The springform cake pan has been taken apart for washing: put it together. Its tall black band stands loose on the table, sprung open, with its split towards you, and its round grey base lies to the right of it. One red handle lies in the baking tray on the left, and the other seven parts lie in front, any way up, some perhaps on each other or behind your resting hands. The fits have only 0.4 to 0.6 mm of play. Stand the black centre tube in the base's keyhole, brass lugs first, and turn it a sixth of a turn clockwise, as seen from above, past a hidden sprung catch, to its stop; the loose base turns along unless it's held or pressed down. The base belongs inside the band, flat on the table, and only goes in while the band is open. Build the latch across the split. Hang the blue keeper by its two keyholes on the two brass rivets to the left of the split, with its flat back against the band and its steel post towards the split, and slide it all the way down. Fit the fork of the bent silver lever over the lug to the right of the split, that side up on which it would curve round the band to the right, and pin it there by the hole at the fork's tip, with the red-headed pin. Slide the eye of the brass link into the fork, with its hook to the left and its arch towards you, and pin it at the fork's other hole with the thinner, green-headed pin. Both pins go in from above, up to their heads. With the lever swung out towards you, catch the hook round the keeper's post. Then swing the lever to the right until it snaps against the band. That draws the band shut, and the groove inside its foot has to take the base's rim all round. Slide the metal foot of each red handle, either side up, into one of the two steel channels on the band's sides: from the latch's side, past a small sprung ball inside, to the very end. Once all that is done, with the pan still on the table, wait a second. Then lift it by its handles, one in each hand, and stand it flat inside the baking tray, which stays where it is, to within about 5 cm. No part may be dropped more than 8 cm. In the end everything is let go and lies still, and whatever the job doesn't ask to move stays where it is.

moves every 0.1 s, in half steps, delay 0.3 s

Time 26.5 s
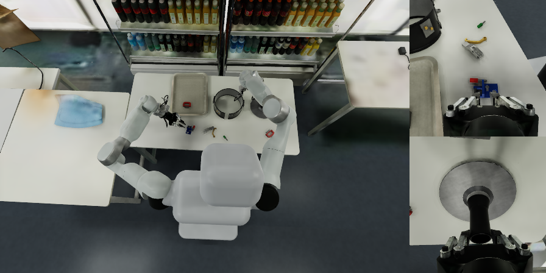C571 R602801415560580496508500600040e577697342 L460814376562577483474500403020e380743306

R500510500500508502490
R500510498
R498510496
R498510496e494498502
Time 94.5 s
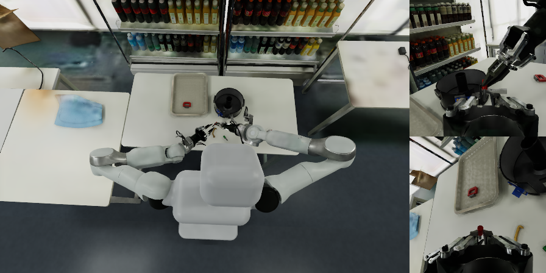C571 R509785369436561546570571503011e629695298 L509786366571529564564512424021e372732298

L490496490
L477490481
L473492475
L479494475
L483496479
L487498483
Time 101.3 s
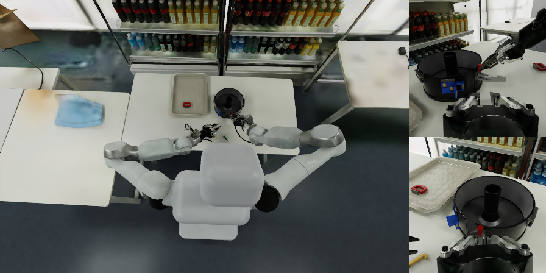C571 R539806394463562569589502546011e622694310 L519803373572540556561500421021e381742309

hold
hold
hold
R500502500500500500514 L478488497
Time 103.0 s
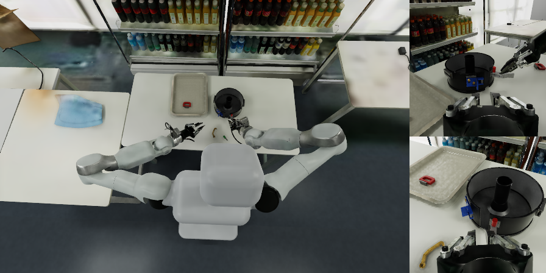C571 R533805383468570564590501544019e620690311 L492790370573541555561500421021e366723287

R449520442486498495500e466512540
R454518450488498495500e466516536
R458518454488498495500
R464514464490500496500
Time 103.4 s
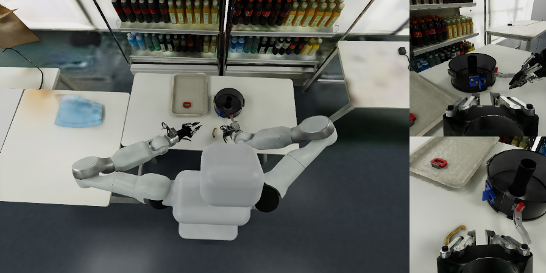C571 R524810372472578556590500544019e612690320 L489788370572541556561500421021e364720284

R473510471492500496500
R481506479494500498500
R483504483496498498500
R487506485
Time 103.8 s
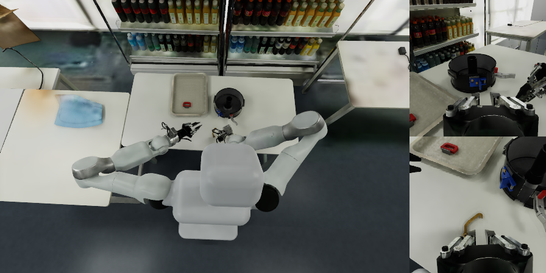C571 R517813363475583550590500544019e606693326 L489788370572540556561500421021e364720284

R487504487496500498500
R489504486
R488502491498500498500
R489504488
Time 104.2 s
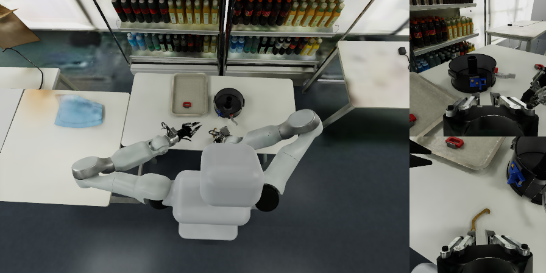C571 R514815360476585547589500545019e602694329 L489788370572540556561500421021e364720284

R490502490496500500500
R494502494
R496500500
hold
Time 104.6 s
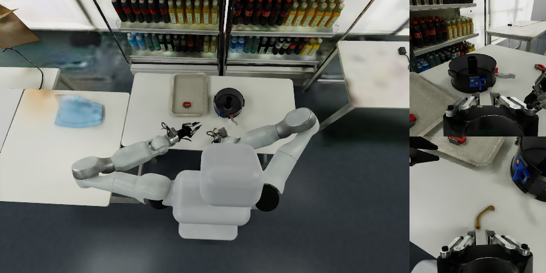C571 R512816358478586546590500545019e600694331 L489788370572540556561500421021e364720284

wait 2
R493514514
R487524525500498500500
R491522522
R493518520
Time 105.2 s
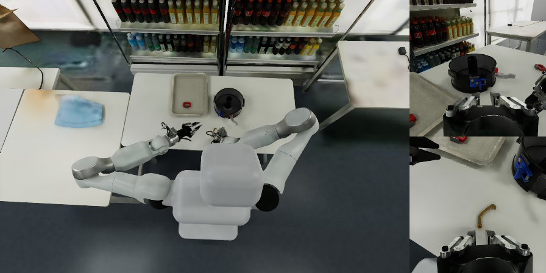C571 R512816357477587545590500545019e599695331 L489788370572540556561500421021e364720284

R493518516
R493518516
R495514512
R494512510
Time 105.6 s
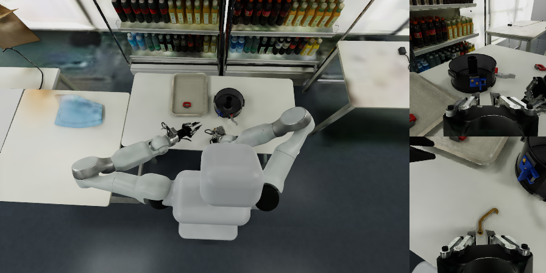C571 R510821361477587544589500545019e597697333 L489788370572540556561500421021e364720284

R494512508
R496512508
R496512508
R498508506
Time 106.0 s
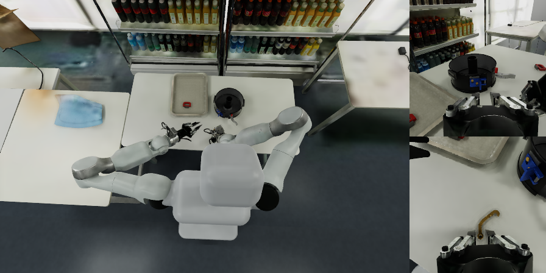C571 R509824363477587544589500545019e595700335 L489788370572540556561500421021e364720284

R498504502500498500482
R500502502500498498482
R502500502500500498490
hold
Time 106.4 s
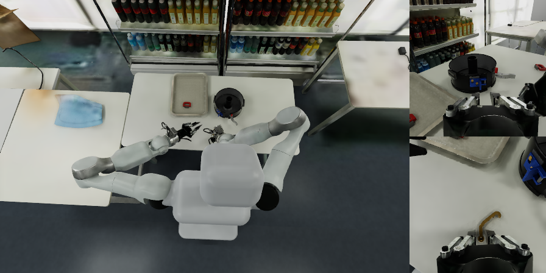C571 R508825365477587544589501545015e594701335 L489788370572540556561500421021e364720284

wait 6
R500478500
R500456500
R498450502502484502496
R498458502502470502496
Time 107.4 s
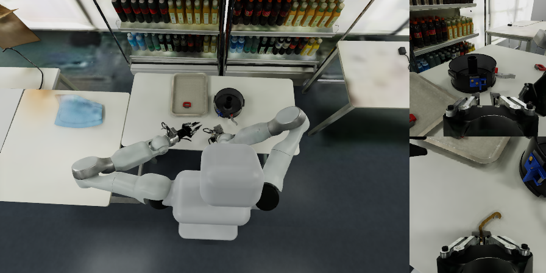C571 R508825365478587544589500546006e594700335 L489788370572540556561500421021e364720284

R508478504502468500496
R508492504500466500496
R510502502500466500496
R510502508502468500496
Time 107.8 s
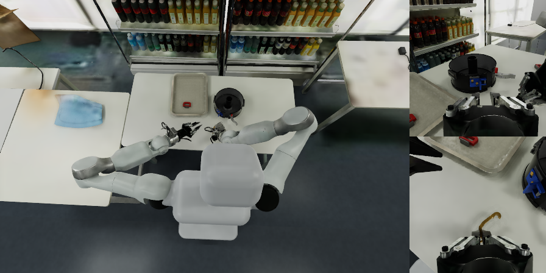C571 R508817365471587541582500558006e598693331 L489788370572540556561500421021e364720284

R510506504500466500496
R510506506500466500496
R512506507500466498496
R510504508500466498496
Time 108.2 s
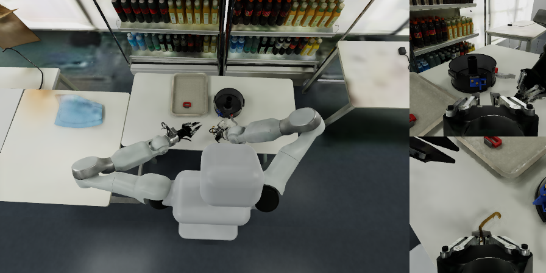C571 R508817364461587532564501577006e602688328 L489788370572540556561500421021e364720284

R510506510502466500496e502496498
R508508508502466500496e500500500
R508516504500474500496
R506520504500482500496
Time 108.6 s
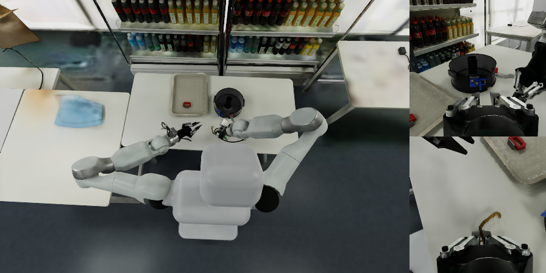C571 R510818364455587520542501591006e602686327 L489788370572540556561500421021e364720284

R506522500500486500496
R502520500500492500496
R502518498
R500516498
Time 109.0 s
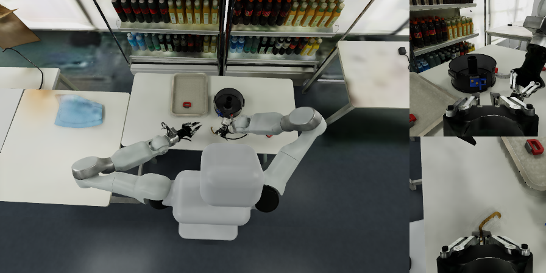C571 R511821365451587512525500597006e601687328 L489788370572540556561500421021e364720284

R500516498
R500512498
R500508498
hold
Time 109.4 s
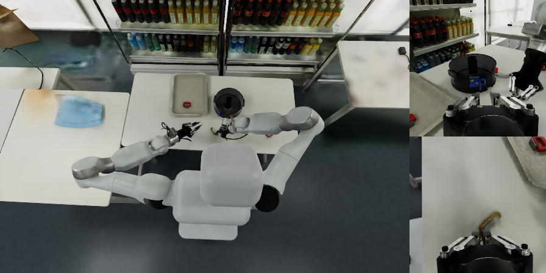C571 R511824365451587511523500597006e600688329 L489788370572540556561500421021e364720284

hold
hold
hold
hold
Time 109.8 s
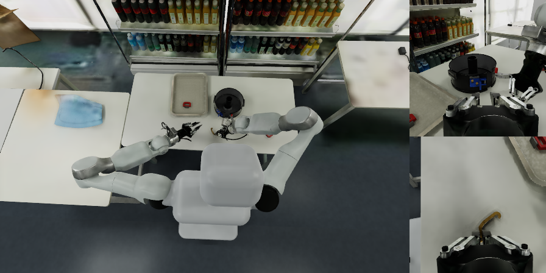C571 R511825365451587511523500597006e600689329 L489788370572540556561500421021e364720284

R500500500500500500514
R500500500500500500514
R500500500500500500511
hold
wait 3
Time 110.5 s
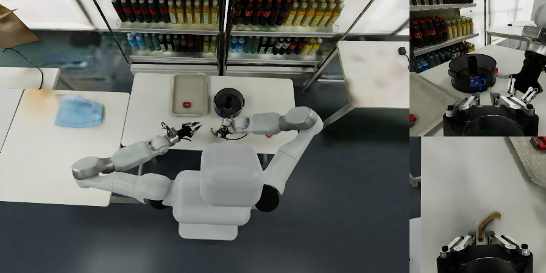C571 R511825365451587511523500597018e600689329 L489788370572540556561500421021e364720284

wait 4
R514484495 L504506500500510504500
R528468493 L508512500502518508500
R544456488 L506516510505524514500
R551454482 L510520508503530516500
R533470487 L505510512502518510500
R535476484 L505508512502516508500
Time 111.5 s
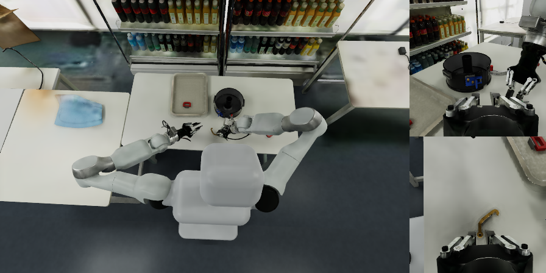C571 R515821364451587511523500597018e603686326 L490789369576543549553503415021e364720285

R551472478 L510514504500524510500
R551472480 L508512510502520510500
R539476482 L507514512505522512500
R539476480 L512520505503530514500
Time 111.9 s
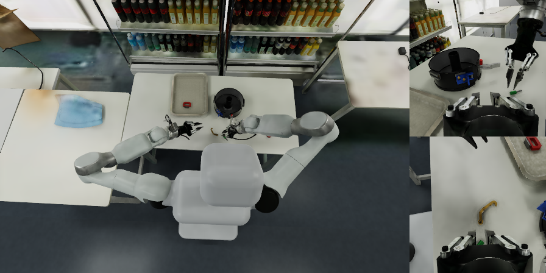C571 R523815361451587511523500597018e609681318 L492792369580549536537507408021e366721290

R526484489 L513520511503532516500
R508494496 L511522512503530516500
L510522510503530516500
L512522509503532516500e532516555
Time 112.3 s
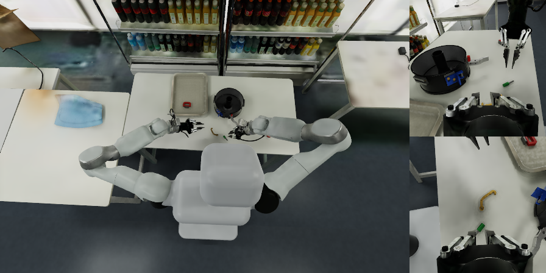C571 R532811358451587511523500597018e615678310 L494796369581555521517511402021e369722297

L513520511503532516500e537516556
L515518511503532514500
L512520509503532514500
L513520511503532516500
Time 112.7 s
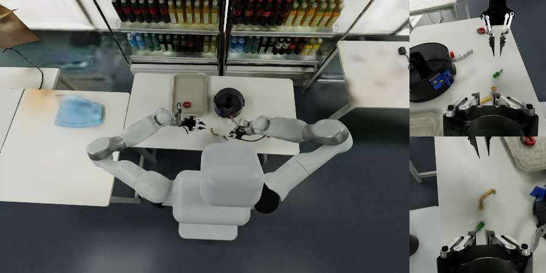C571 R533810358451587511523500597018e616677309 L496800369576565502492513401021e375724308

L512522509503532516500
L514520509503532516500
L512522509503532516500
L512522509503532516500
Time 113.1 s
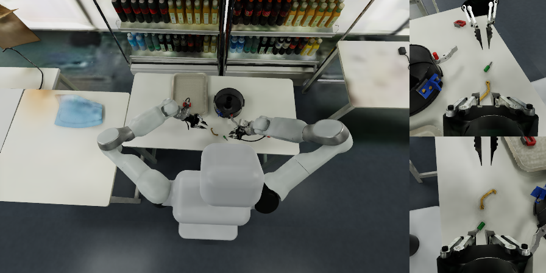C571 R533810357451587511523500597018e616677308 L498804370568572486467512406021e384725320

L512524509503532516500
L512522509503530514500
L508514508502518510500
L506512508502514508500
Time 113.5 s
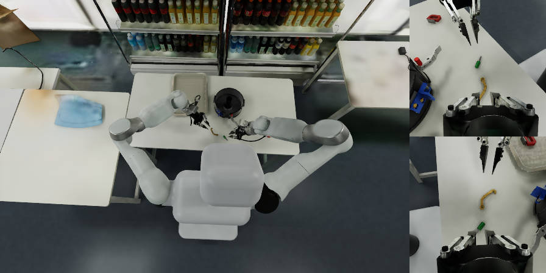C571 R533810357451587511523500597018e616677308 L500808371554579472444509417021e396724332

L504512504502518510500
L510514504502522510500
L506510504500514506500
L504510506500512508500e539478522
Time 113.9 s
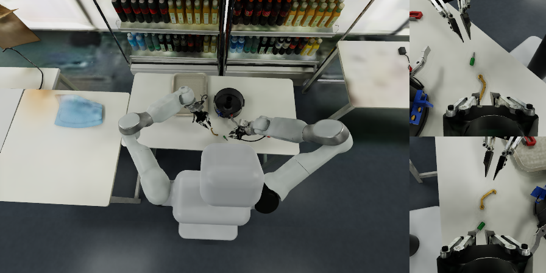C571 R533810357451587511523500597018e616677308 L501811371543583466432505427021e405723338

L504512504502516510500e547472526
L506508504502514508500
L500506502500506504500
L498504502
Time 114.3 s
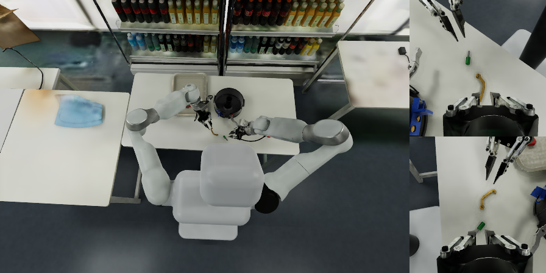C571 R533810357451587511523500597018e616677308 L503813372535586461423502436021e413722342

hold
hold
hold
hold
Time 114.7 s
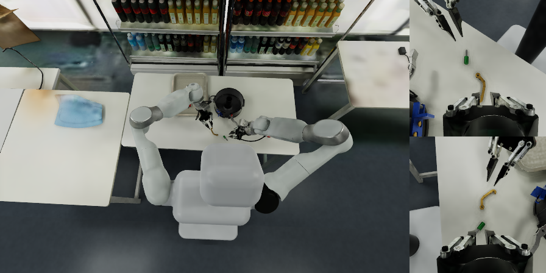C571 R533810357451587511523500597018e616677308 L503814372531587460421500439021e417720344

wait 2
L508514490
L513526481
L513526479
L509524482
L509522486e504490504
L507520484e506486504
L504514490
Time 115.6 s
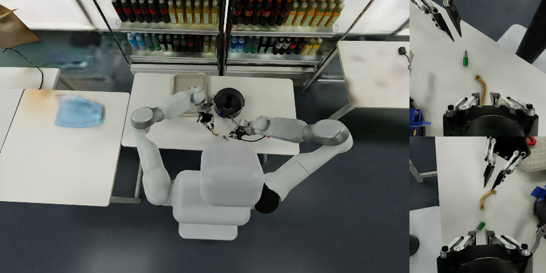C571 R533810357451587511523500597018e616677308 L505818370530587461421500439021e418721345

L506512494
L508514492
L506516490
L504516490
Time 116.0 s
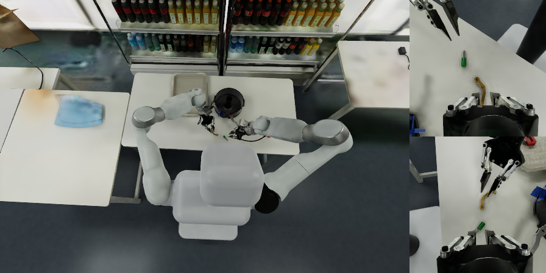C571 R533810357451587511523500597018e616677308 L506821368530587461421500439021e419720345

L504510494e504492502
L502506496500498500479e502490502
L500502500502500500479
L500502498500500500488
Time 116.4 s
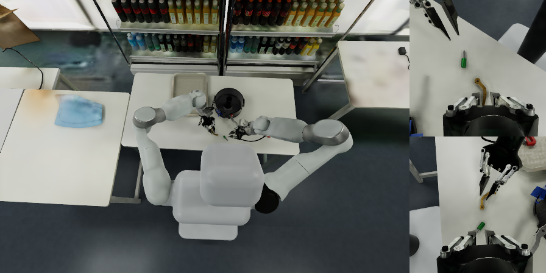C571 R533810357451587511523500597018e616677308 L507823367531587460421500439021e420721345

L498500500500500500495
L498500500500500500495
L500500500500498500495
hold
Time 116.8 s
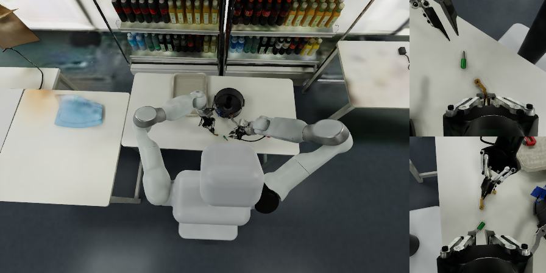C571 R533810357451587511523500597018e616677308 L508824366530587461421500439006e420720345

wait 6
R498502500498510496508 L500480500
R498504498498520494508 L500460500
R492502496498526494506 L488442499
R492504494496532494500 L476436495
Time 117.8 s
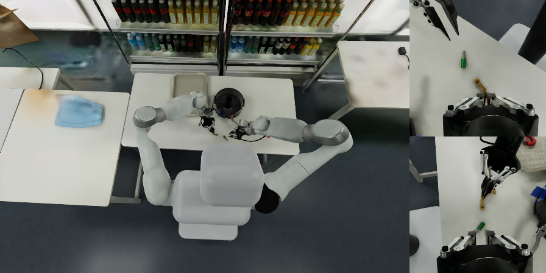C571 R533810357452587512525501597019e616677308 L507823366531587461421500438006e419719345

R492504492496528496500 L460450492
R492506490496522496500 L457464488
R494504494496518496500 L459476488
R494502496498512498500 L469482489e477472489
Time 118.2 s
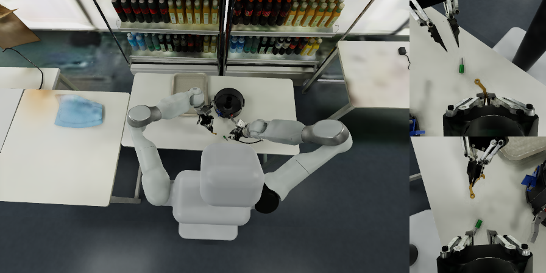C571 R533811357459589519544501590026e616678309 L504813365531587461421500438006e414714344

R496502496498512496500 L476486491e486472493
R496504496498514496500 L478490495
R494502496498512498500 L482490497
R496504496498512498500 L484492495
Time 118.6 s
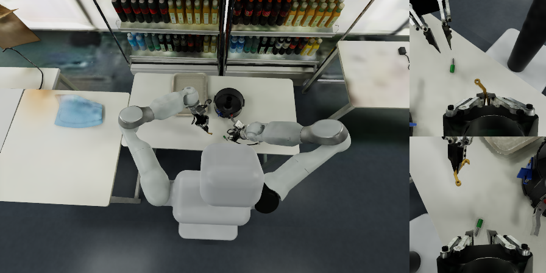C571 R532812357464591522555502583026e616679310 L497809363531587461421500438006e408710341

R496502498498510496500 L486492495
R496502496498506498500 L490494496e498480498
R496504496498516496500 L494496498e506478502
R496508494496530494500e477502527
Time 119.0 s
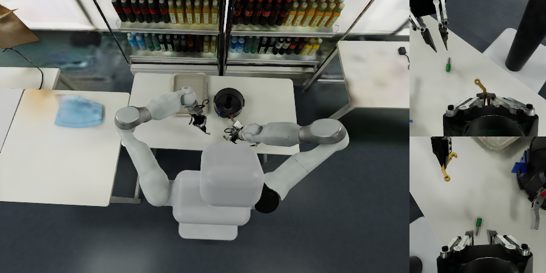C571 R532813356468592524563502578026e615679311 L493807362531587461421500438006e405707339

R490506492496526494500e473502529
R492504494498522494500
R494502498500512498500
R494500496
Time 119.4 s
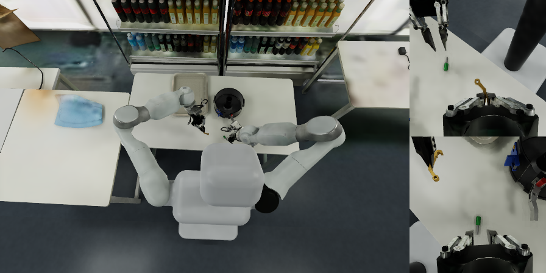C571 R532814356475593526574501567026e612680314 L492806362531587461422500438006e405704339

hold
hold
hold
hold
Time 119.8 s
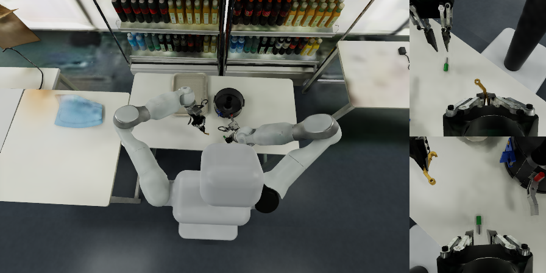C571 R531814355479594527579500561026e610681317 L492806362531587461421500438006e405704339

R490518510
R483530519
R489526517
R493522514
R493522514
R493522512
R494518510
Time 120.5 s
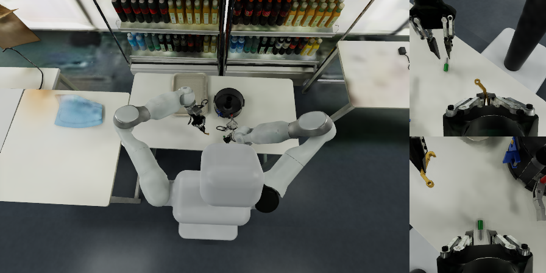C571 R529819357479594527579500561026e607683321 L492806362531587461421500438006e405704339

R494516508
R494514506
R496514506
R496514504
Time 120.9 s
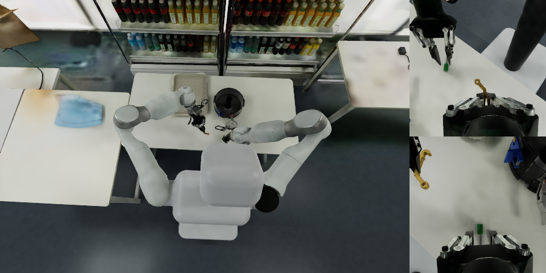C571 R528823359479594527579500561026e605686324 L492806362531587461421500438006e405704339

R496510504
R498504502500500500475
R500502502500500500475
R500502502500500500484
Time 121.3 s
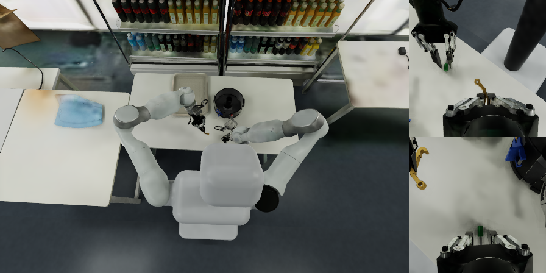C571 R527825360479594527579500561026e604688326 L492806362531587461421500438006e405704339

R500502502500500500491
R500502502500500500491
R500500500500500500491
hold
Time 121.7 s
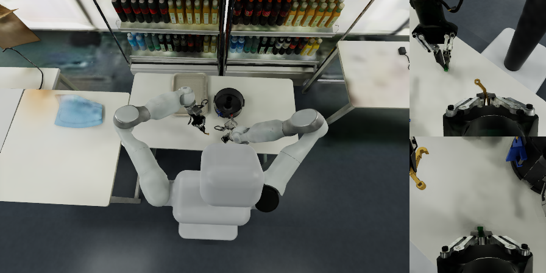C571 R527825360479594527579500561010e604688326 L492806362531587461421500438006e405704339

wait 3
R500476500
R500452500
R498448502500484500491
R496460500500466500491
R502478502500464500491
R506490504502464500491
R508500504502464498491
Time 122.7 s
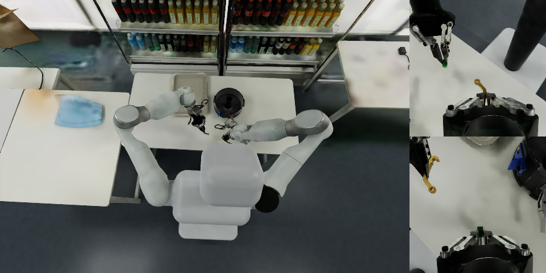C571 R526818360476594525573501568010e605683323 L492806362531587461421500438006e405704339

R508502502500464498491e482478503
R504502504500464498491e476476507
R506502506500464498491
R506502504500464500491
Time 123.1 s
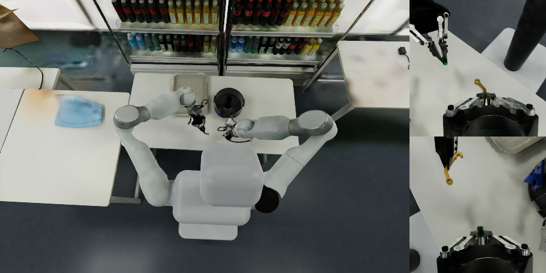C571 R526816359470594517551501586010e606679321 L492806362531587461421500438006e405704339

R506502506502464500491
R506502504502464498491
R504502502500462498491
R504502504500462500491
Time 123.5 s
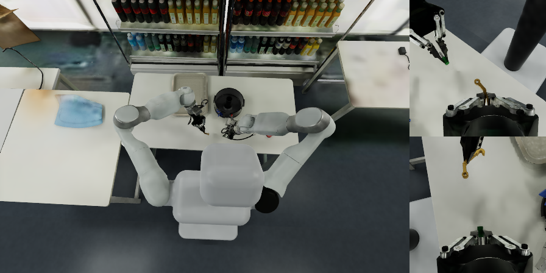C571 R526817359466594508526501597010e602676322 L492806362531587461421500438006e405704339

R504504506502464500491
R504504504500464498491
R504504500500462498491
R504504504502464500491
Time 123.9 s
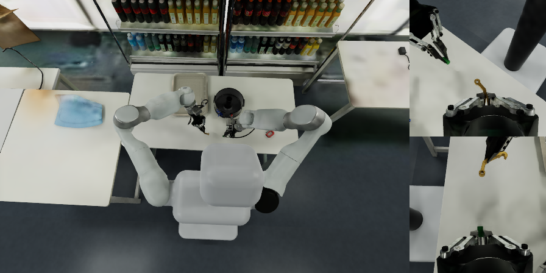C571 R526817358465594499497500600010e597674324 L492806362531587461421500438006e405704339

R504504502500464500491
R504504502500462498491
R504504504500462498491
R502504502500462500491e485514515
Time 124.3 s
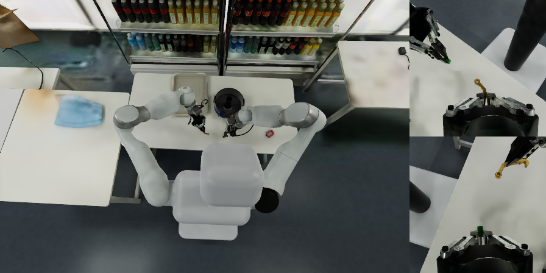C571 R526817357466594489470500595010e593675327 L492806362531587461421500438006e405704339

R500502504500464500491e487514515
R496502502500464500491
R496502504502462500491
R498502502502462500491
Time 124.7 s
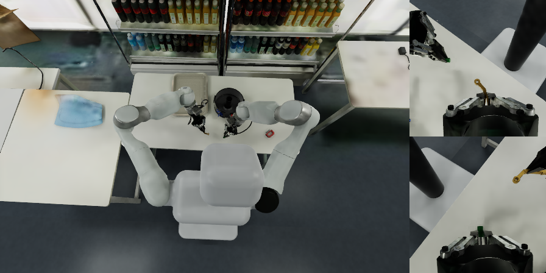C571 R527818357472594480444501583010e588676331 L492806362531587461421500438006e405704339

R498502502500462500491
R498502502500462500491e491520512
R498504504500464500491e499526512
R496512502500470502491
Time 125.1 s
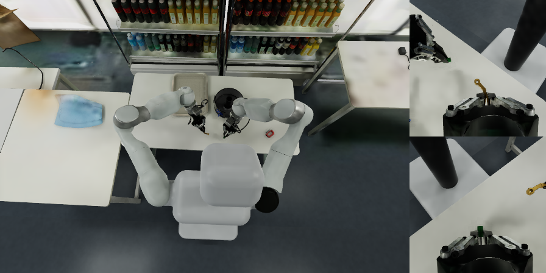C571 R527818356478594473423501564010e584678334 L492806362531587461421500438006e405704339

R496518502500476502491
R496516500500484500491
R496514502502492500491e516530503
R496514504e528534501
